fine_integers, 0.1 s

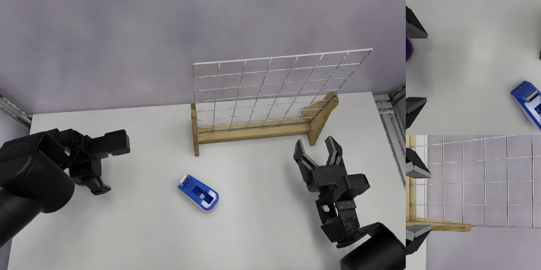R 380 -273 139, 100 0 -9, 0 -100 0, 70. L 377 268 80, -4 -16 -99, -99 -10 6, 85. Camera 161 35 816, 37 -4 -93, -12 -99 0
37960,-27316,13906,23160,-33,21222,6976,37686,26824,7969,22200,-20032,1169,8503

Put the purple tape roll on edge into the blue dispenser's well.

37961,-27314,13910,23159,-41,21224,7036,38710,30199,7561,23682,-19066,923,8538
